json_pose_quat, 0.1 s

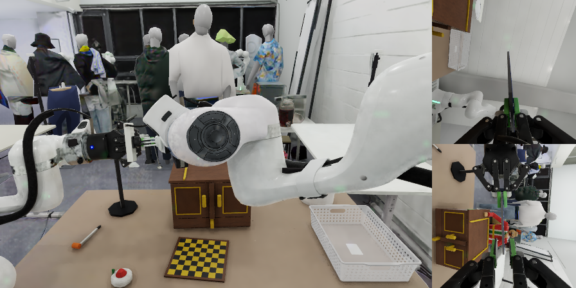R 344 87 411, 90 31 -30, 29 9 95, 22. L 422 166 380, 8 -99 8, 28 9 95, 6. Camera -309 -22 623, 94 0 -33, 0 -100 -1
{"right": {"position": [0.344, 0.087, 0.411], "rotation": [0.341, 0.470, 0.656, 0.483], "gripper": 0.022}, "left": {"position": [0.422, 0.166, 0.380], "rotation": [0.729, 0.668, 0.125, -0.080], "gripper": 0.006}}

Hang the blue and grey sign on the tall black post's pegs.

{"right": {"position": [0.340, 0.085, 0.413], "rotation": [0.341, 0.471, 0.656, 0.480]}, "left": {"position": [0.421, 0.166, 0.380], "gripper": 0.000}}
